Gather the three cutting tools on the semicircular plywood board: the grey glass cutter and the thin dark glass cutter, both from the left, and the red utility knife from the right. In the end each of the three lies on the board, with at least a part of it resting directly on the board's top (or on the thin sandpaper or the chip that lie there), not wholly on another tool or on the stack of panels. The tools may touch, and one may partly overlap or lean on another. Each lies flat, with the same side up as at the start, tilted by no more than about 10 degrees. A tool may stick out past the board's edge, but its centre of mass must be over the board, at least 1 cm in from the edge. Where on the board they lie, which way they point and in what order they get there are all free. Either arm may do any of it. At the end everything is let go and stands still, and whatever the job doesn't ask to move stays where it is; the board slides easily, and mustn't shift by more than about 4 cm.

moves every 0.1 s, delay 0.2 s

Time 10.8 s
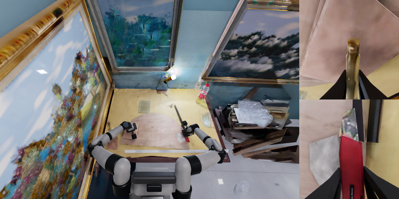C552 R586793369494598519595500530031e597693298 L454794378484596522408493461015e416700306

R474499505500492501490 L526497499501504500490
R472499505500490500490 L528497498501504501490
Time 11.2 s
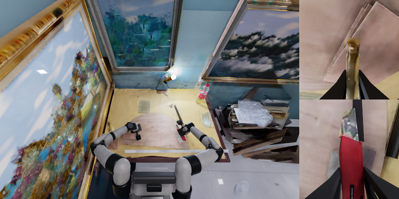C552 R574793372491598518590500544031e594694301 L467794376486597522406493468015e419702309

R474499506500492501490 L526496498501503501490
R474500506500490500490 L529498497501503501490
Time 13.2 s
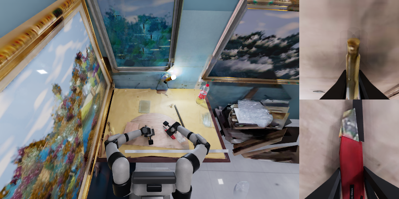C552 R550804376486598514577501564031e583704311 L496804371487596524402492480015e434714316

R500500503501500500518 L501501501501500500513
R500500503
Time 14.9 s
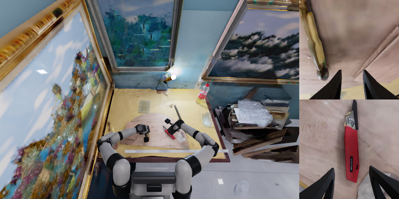C552 R552784370485598515576502565049e591691304 L479792374480595525405487473029e424703313

R509484487 L469497506500498501500
R511481484 L464496508501497501500
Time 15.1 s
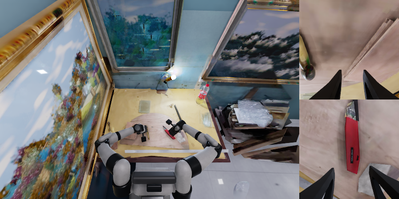C552 R554781368485598515576502565049e593687301 L474792374479594525405486472029e422701311

R510488491 L470497507501497501500
R506495496 L472497506501498501500
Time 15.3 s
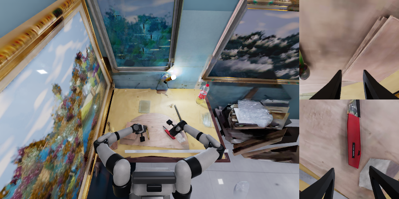C552 R555779366485598515576502565049e595685299 L468792375478594525406486470029e421700310

R502499498 L469496507500499501500
R500500497 L462495509501498502500
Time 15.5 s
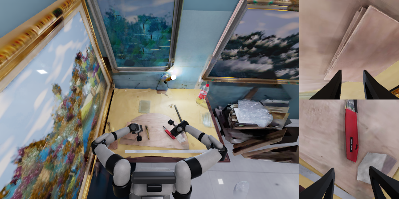C552 R557777365486598516577501564049e595684298 L464792376477594525406485468029e419699309

R500500497 L469496508501497502500
R500500497 L472496506501498501500
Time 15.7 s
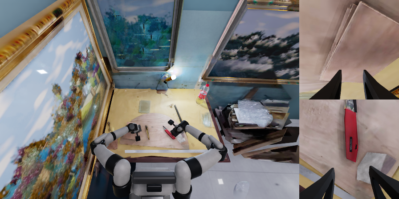C552 R557777365486598516577501564049e595684298 L455792377474594524407483467029e417697307

L469497507501499501500
L462496509501498502500
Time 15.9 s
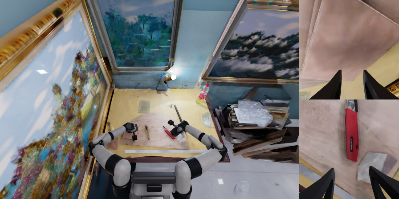C552 R557778365485598515576501564049e595684298 L452792377474594524407483466029e416697307

L469496507501497502500
L473495507501498501500
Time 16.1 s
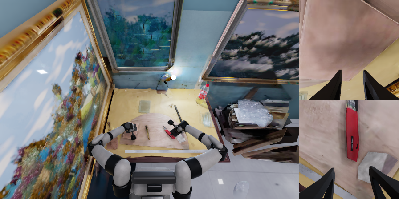C552 R557777365486598516577501564049e595684298 L445792378473593524408482465029e415696306

L469495507501499501500
L461495509501498502500
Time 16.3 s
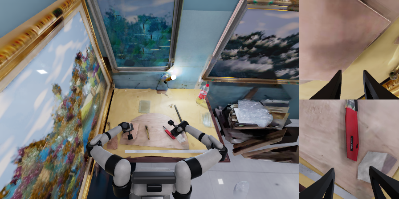C552 R557777365486598515577501564049e595684298 L440792379471593524409481463029e414695305

L471496506501498502500
L473496506501498501500
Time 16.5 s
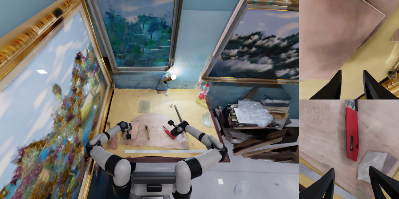C552 R557777365486598515577501564049e595683298 L434792380470592524409480463029e414695304

L471496506501498500500
L462496508501497502500
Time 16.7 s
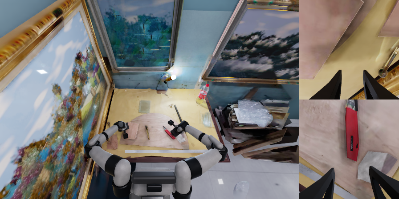C552 R557777365486598515577501564049e595683298 L427792382468592524410480461029e413694304

L473498504
L474500503500498501500
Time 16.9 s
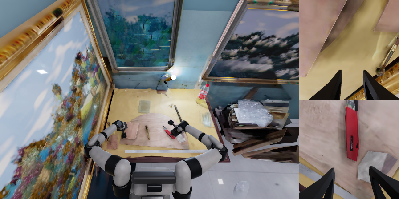C552 R557777365486598515577501564049e595683298 L420791383466591524412478459029e413694304

L472502504
L466503505501498501500
